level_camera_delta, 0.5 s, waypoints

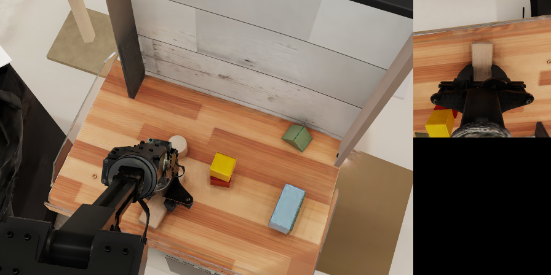R -65 762 202, 1 100 -1, -89 1 45, 29. Camera 782, 0 93 36, 100 0 0

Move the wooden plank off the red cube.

R499503501500500500515
